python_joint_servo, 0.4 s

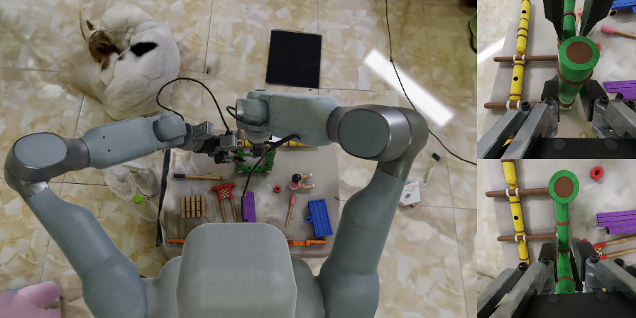R joints 69 81 -116 99 -95 34 36, 438 -64 154, 0 1 -100, -100 0 0, 18. L joints -42 -52 102 -98 -73 5 30, 440 -28 121, -1 -70 -71, -100 1 0, 20. Camera -4 -2 1285, 35 -1 -94, -1 -100 0
right.servo_j([1.200, 1.418, -2.028, 1.725, -1.659, 0.598, 0.620])
right.gripper.move(0.018)
left.servo_j([-0.730, -0.900, 1.785, -1.713, -1.266, 0.082, 0.519])
left.gripper.move(0.020)

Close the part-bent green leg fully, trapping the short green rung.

right.servo_j([1.215, 1.419, -2.030, 1.723, -1.660, 0.603, 0.635])
right.gripper.move(0.017)
left.servo_j([-0.730, -0.900, 1.784, -1.713, -1.267, 0.082, 0.517])
left.gripper.move(0.009)
